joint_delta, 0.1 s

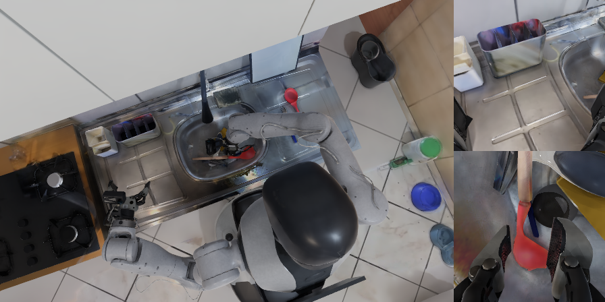R joints 3 -90 -36 -65 15 -17 49, 367 61 -23, -19 23 -95, 95 -20 -24, 36. L joints 96 -73 -149 -118 15 -50 -71, 352 453 271, 90 -34 -28, -36 -93 -2, 121. Camera 194 137 1345, 13 -5 -99, -35 -94 0

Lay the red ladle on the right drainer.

R494488501510496496497501
